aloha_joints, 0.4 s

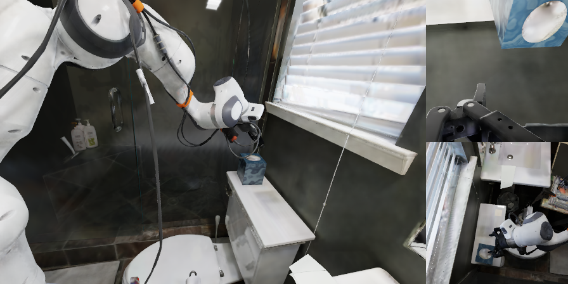R joints -24 29 -24 -102 -9 169 44, 560 -581 272, 32 -58 -75, 94 29 18, 87. Camera -182 -355 558, 93 -2 -38, 1 -100 8
[-0.427, 0.504, -0.411, -1.780, -0.152, 2.947, 0.770, 1.00]

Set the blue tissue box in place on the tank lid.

[-0.429, 0.511, -0.411, -1.774, -0.151, 2.947, 0.770, 1.00]
